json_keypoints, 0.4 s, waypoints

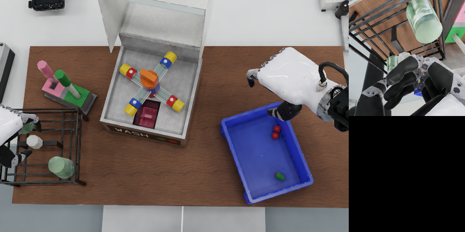R 390 -133 260, -14 47 -87, 80 57 18, 51, tips -57 105 188, -62 177 204, -63 120 151, -83 124 141, -103 129 132. L 317 316 185, -10 -54 -84, 93 -35 12, 39, tips 36 109 188, 38 183 198, 43 127 147, 64 131 139, 85 135 132. Camera 159 4 976, 26 3 -96, 2 -100 -3
{"right": {"points": [407.2, -189.4, 364.6, 361.9, -153.6, 253.6, 418.8, -112.9, 266.2], "thumb": [-56.5, 105.0, 187.9], "index": [-61.6, 177.2, 203.6], "middle": [-63.1, 119.7, 150.6], "ring": [-83.3, 124.4, 140.8], "little": [-103.3, 129.4, 131.8]}, "left": {"points": [329.3, 380.9, 284.7, 344.6, 305.5, 188.0, 289.9, 326.4, 181.1], "thumb": [35.5, 109.1, 188.1], "index": [38.2, 183.5, 198.4], "middle": [43.0, 126.7, 146.7], "ring": [64.4, 131.5, 139.5], "little": [85.4, 135.1, 132.3]}}

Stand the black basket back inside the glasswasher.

{"right": {"points": [406.8, -189.6, 364.2, 362.3, -153.0, 253.6, 417.0, -113.9, 265.6], "thumb": [-56.5, 105.8, 187.7], "index": [-61.5, 177.6, 203.6]}, "left": {"points": [328.5, 386.2, 282.7, 347.3, 311.0, 185.5, 286.6, 333.2, 178.3], "thumb": [35.6, 109.4, 188.1], "middle": [43.0, 126.7, 146.6]}}
